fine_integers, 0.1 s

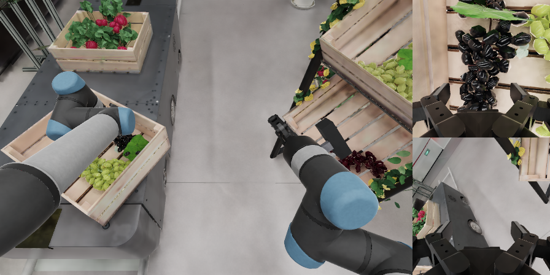R 502 -207 317, 86 6 -51, -36 -64 -68, 85. L 670 360 91, 14 -8 -99, -87 46 -17, 85. Camera 148 -9 800, 57 0 -82, 0 -100 0
50194,-20697,31659,-21851,9706,-11980,8491,67022,36015,9135,-15717,26151,-2215,8488

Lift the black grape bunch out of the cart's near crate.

50210,-20451,31596,-21672,9571,-12124,8490,67155,35993,8684,-15708,26127,-2221,8487
